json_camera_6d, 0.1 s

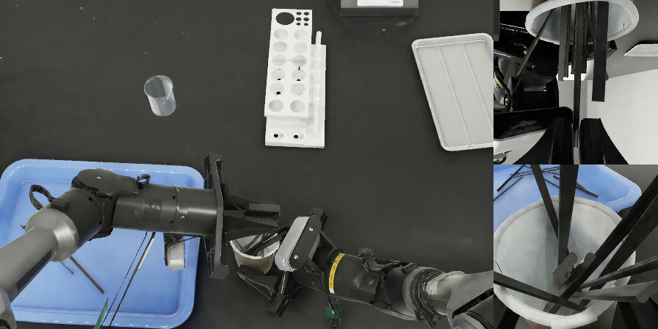R 17 127 865, -80 -14 58, 45 -78 43, 54. L 28 69 767, 93 12 36, -7 -88 47, 3. Camera 862, -4 -48 -87
{"right": {"position": [0.017, 0.127, 0.865], "rotation": [-0.390, -0.607, -0.693, 0.448, -0.782, 0.433], "gripper": 0.054}, "left": {"position": [0.028, 0.069, 0.767], "rotation": [-0.372, 0.462, 0.805, -0.066, -0.878, 0.474], "gripper": 0.003}}

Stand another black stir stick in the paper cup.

{"right": {"position": [0.017, 0.127, 0.865], "rotation": [-0.390, -0.607, -0.693, 0.448, -0.782, 0.433], "gripper": 0.054}, "left": {"position": [0.027, 0.068, 0.770], "rotation": [-0.307, 0.498, 0.811, -0.092, -0.864, 0.496], "gripper": 0.001}}
